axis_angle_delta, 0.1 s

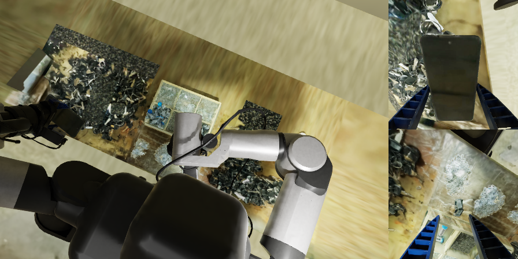R 215 54 68, -1 0 -100, -50 87 1, 50. L 141 519 30, 34 -8 -94, -91 20 -35, 76. Camera 137 -3 1020, 15 7 -99, 41 -91 0

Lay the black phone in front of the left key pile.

right position: -0.1 0.4 -0.3; rotation: 0.14 -0.92 0.36 0.1; gripper: 4.8
left position: -0.3 0.3 -0.2; rotation: 0.67 0.49 0.56 0.9; gripper: 6.0
